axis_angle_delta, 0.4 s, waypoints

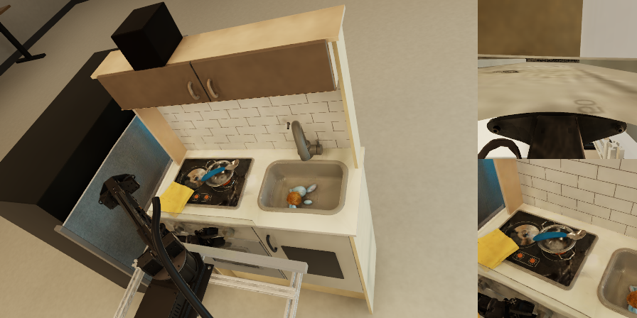R 157 18 8, 24 -97 3, 2 3 100, 51. Camera -192 -502 840, 55 46 -70, 30 -89 -35

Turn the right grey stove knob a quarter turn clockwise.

position: 1.0 -2.8 -0.1; rotation: -0.44 -0.59 0.67 1.5; gripper: 5.1
